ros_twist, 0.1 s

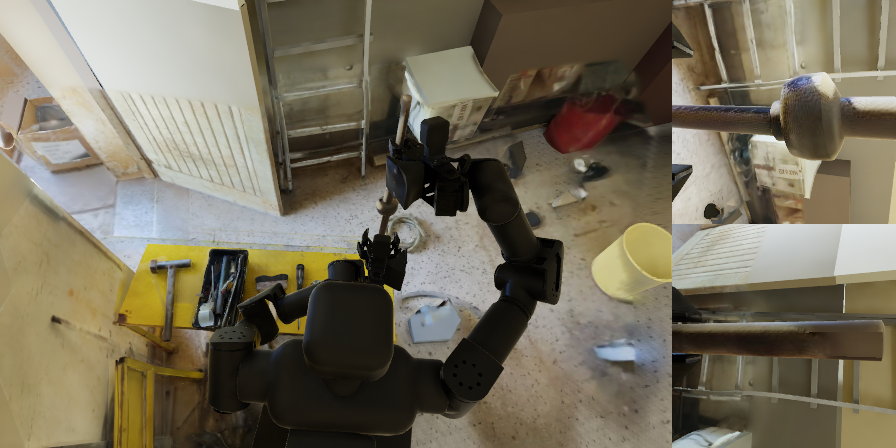R 519 -103 683, 88 39 -28, 40 -92 0, 21. L 475 -103 333, 96 -11 -25, -11 -99 1, 79. Camera -122 15 1332, 53 2 -85, 6 -100 1

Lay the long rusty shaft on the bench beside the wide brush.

right_twist: {linear: {x: 0.000, y: 0.000, z: 0.000}, angular: {x: 0.00, y: 0.00, z: 0.00}}
right_gripper: {position: 0.000}
left_twist: {linear: {x: 0.000, y: 0.000, z: 0.000}, angular: {x: 0.00, y: 0.00, z: 0.00}}
left_gripper: {position: 0.080}
